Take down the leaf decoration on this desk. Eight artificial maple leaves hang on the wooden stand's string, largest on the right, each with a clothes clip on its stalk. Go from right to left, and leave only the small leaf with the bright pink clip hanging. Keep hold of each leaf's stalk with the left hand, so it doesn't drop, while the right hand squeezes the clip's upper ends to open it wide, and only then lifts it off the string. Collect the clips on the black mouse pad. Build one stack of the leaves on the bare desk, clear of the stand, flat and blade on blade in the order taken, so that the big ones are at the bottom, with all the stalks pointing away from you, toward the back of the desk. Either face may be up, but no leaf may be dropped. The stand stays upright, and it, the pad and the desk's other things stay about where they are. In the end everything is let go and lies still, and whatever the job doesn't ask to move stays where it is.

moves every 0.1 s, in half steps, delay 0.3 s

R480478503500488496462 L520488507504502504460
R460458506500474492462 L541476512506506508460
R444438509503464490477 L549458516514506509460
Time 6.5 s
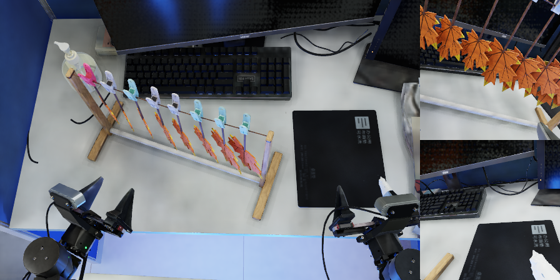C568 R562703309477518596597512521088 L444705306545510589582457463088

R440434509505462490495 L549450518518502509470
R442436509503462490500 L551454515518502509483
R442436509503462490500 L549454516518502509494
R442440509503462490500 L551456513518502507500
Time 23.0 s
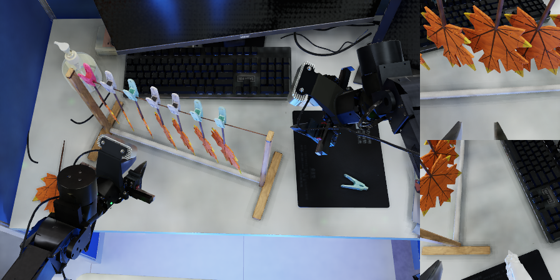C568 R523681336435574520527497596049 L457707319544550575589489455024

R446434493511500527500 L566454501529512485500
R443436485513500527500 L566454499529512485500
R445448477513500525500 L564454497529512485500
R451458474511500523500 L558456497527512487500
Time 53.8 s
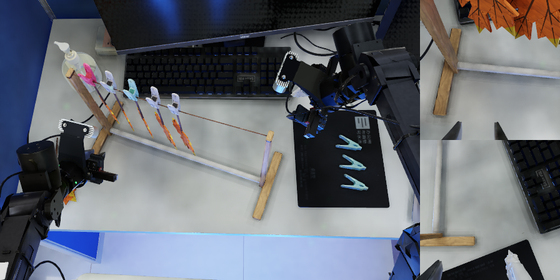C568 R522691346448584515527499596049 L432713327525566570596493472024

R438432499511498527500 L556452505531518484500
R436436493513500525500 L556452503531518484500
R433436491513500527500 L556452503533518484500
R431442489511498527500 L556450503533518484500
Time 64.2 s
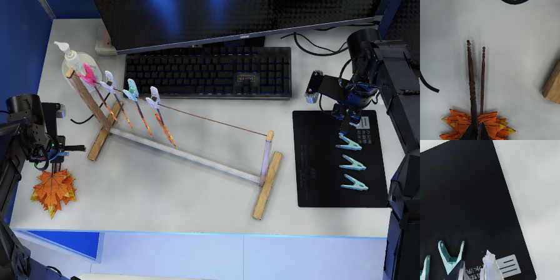C568 R558735357494600498527504596016 L397733335480595523598519506002

R516528495496500492490 L492524504486492503498
R514522495496500494490 L498520500490496503498
R510522494496500496490 L502522498492498500498
R510522492496500496490 L504522496494498500498
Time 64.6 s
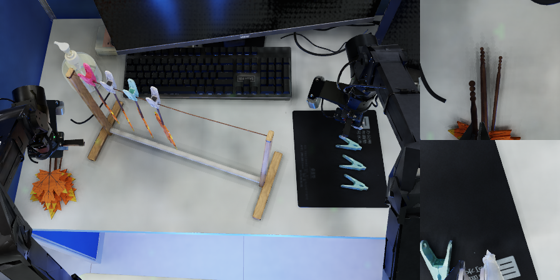C568 R561741357500600496527504596016 L394738338475596514597524510002

R510518492 L502520498496498500498
R510518492 L502518500496498500498
R508518492496500496490 L504520498494498500498
R508518494496500496490 L504520498
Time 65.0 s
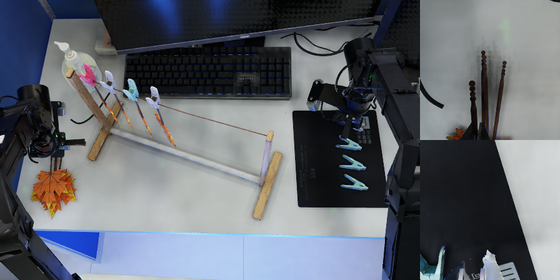C568 R561744357501600496527503596016 L393741339474596511596525510002

R508514492 L504514500
R506508492496500498527 L504508498498498500514
R506504492496500498527 L504504496496498500514
R506504492496500498519 L504504496496500498510
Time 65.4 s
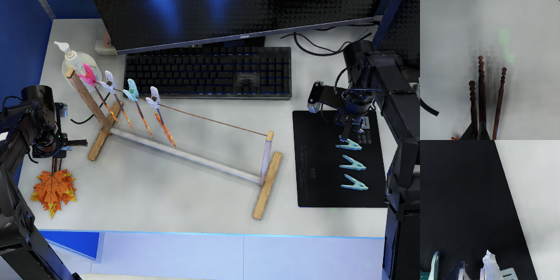C568 R562747357502600496527503596016 L393744339473596509596526510002

R506502492 L506504494
R506502492 L506506494
R504502492 L506504496
R502502494 L504502496
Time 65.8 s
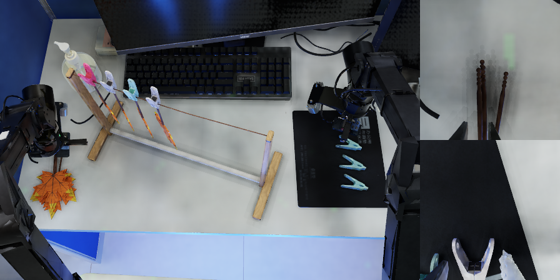C568 R562747357503600496527503596041 L393744339472596508596527511015

R502502496 L504502498
R502502496
hold
hold
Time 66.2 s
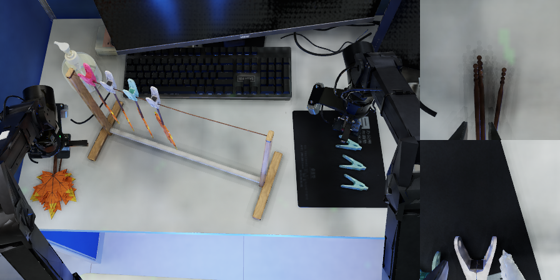C568 R562747357503600495527504596041 L393744339473596507596527511016

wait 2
R492474500500500504509 L506482498502500500508
R484446501502500506509 L512462493506502498508
R470430504507500514500 L519452489514508493505
R460426504509500520500 L521454487519512489500
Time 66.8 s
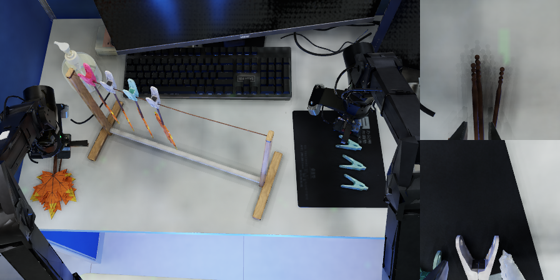C568 R563747356503600494527505596045 L393744338473596507596526510019

R450430505509500524500 L523458487523514489500
R448432503509500522500 L523460489527516489500
R446432501509500522500 L529462489527516489500
R444432501509502524500 L532464490527516487500
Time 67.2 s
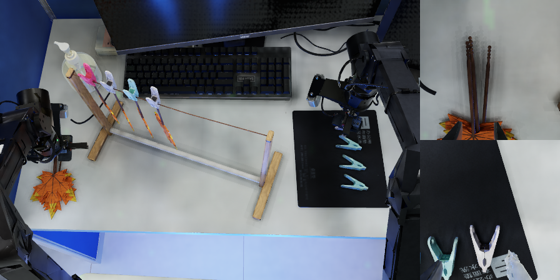C568 R557734357494600497526504596049 L398735335480596518598519507024

R444434501509502524500 L536466494525516487500
R444436501509502524500 L538466494525516489500
R442436501509500524500 L542468496527518489500
R440434499509500524500 L544468500527518489500
